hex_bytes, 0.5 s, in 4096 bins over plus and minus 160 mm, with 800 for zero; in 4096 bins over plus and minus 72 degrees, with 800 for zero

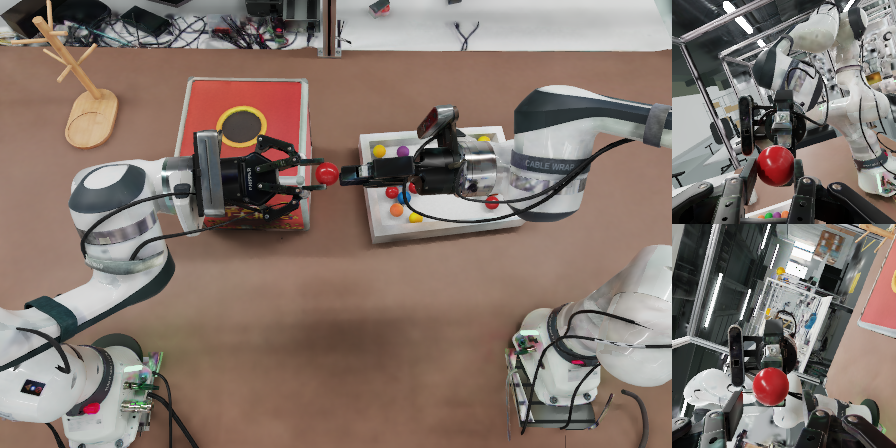R 27 556 312, -100 0 -8, -2 94 35, 53. L -19 552 312, 99 0 11, 10 35 -93, 34. Camera 1027, 2 92 38, 100 -2 0

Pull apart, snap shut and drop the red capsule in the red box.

8007F480380080080063D800800800800800800FFD
